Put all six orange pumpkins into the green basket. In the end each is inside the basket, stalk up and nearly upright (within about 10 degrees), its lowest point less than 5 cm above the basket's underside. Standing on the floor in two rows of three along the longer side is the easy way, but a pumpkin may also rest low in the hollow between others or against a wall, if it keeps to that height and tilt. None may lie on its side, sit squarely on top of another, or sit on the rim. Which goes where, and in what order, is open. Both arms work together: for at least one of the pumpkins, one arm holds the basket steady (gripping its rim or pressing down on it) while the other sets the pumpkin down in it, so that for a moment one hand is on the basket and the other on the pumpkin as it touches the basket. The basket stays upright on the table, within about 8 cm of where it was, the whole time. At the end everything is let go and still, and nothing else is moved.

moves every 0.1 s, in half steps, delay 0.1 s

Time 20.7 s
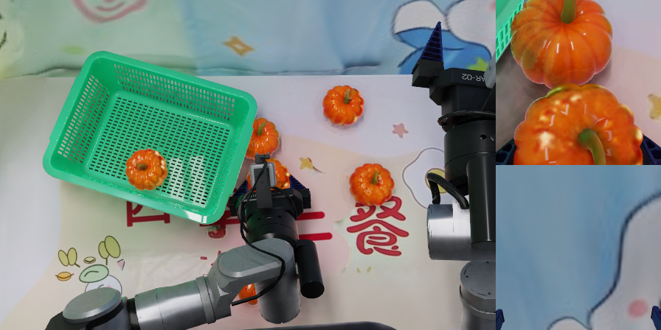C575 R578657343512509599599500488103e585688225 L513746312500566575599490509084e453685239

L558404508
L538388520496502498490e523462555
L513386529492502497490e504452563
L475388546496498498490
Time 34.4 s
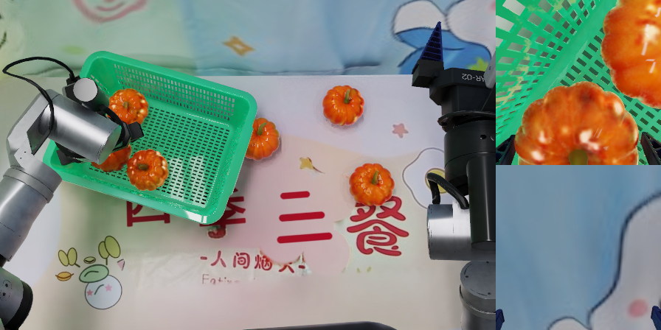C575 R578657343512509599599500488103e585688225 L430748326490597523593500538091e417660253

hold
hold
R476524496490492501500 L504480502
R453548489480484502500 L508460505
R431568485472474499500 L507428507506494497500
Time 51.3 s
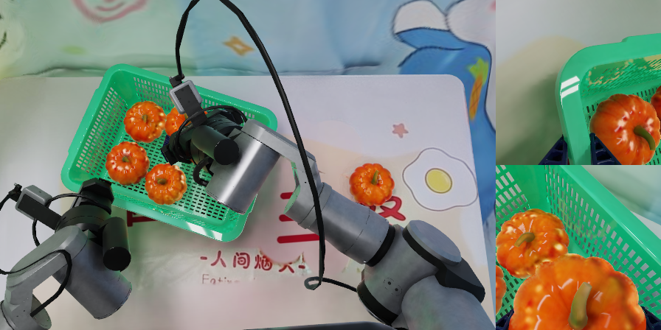C575 R471733331457574551582509556085e553674261 L427732300470577556547460579018e400670216

R502562502
R494548501
R494540499
R496532502498498498490e487488509
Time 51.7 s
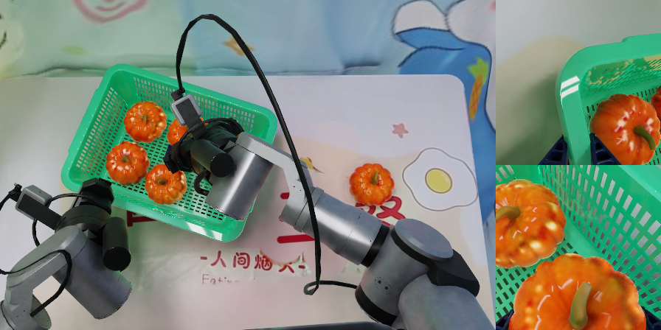C575 R470743332458575551582508556085e551673261 L427732300470577556547460579018e400670216

R496528502e489484513
R499520506
R498516502
R496508500500500500514
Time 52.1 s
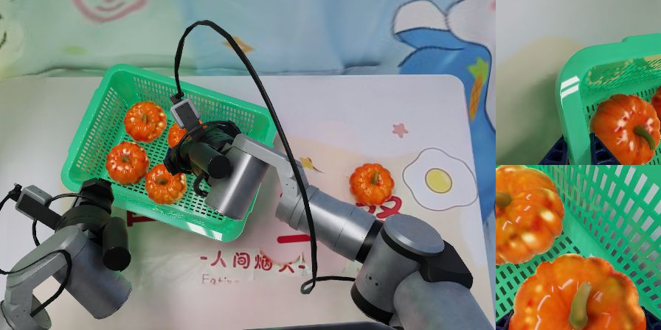C575 R469748332458576550582508557085e549672262 L427732300470577556547460579018e400670216

R498504500500500500507
R496480496e512484517
R495456489e522478524
R489416489
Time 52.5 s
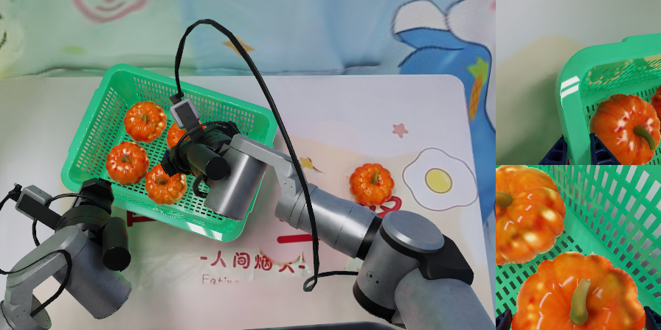C575 R469744331459576550583508556092e551670265 L427732300470577556547460579018e400670216

R487394487502494500500
R492378501506490505512
R503374510506488505512
R507394513506488503509
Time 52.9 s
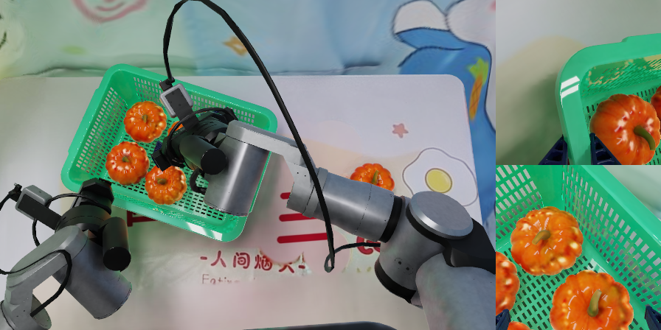C575 R469725330456575549580508559097e557665269 L427732300470577556547460579018e400670216

R503414512506490503500
R504458504
R500484504
hold
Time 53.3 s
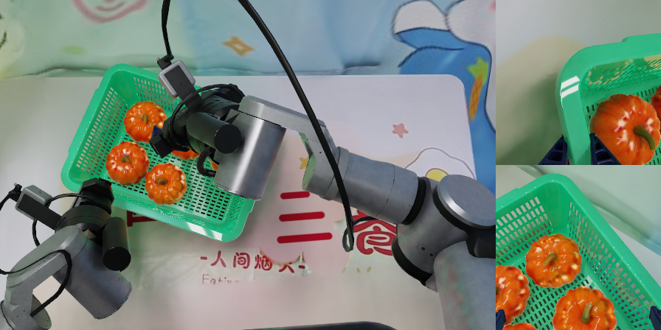C575 R470711332452573549577508564101e561660273 L427732300470577556547460579018e400670216

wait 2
R502502496e502506496
R509506489496500502500e509520489
R520508480493498505500e518538476
R537510476491500507500e528554461
